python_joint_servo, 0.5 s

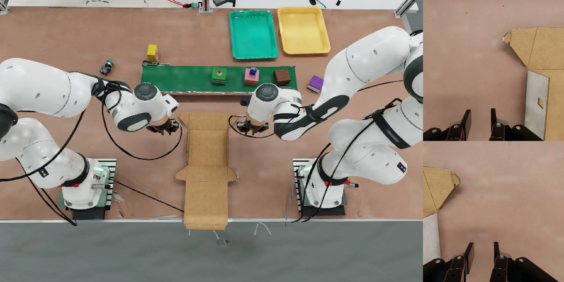R joints -45 16 98 -160 -38 153 89, 174 -204 85, 0 0 -100, -3 -100 0, 30. L joints -51 -4 -13 -159 -6 156 -59, 170 173 101, 0 -3 -100, 1 -100 3, 30. Camera -224 -12 1124, 33 -2 -95, -1 -100 1
right.servo_j([-0.792, 0.282, 1.709, -2.794, -0.656, 2.663, 1.557])
right.gripper.move(0.030)
left.servo_j([-0.890, -0.077, -0.233, -2.767, -0.102, 2.722, -1.038])
left.gripper.move(0.030)

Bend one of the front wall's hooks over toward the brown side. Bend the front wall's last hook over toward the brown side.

right.servo_j([-0.662, 0.304, 1.450, -2.678, -0.658, 2.622, 1.385])
left.servo_j([-0.796, 0.059, -0.153, -2.638, -0.015, 2.703, -0.929])
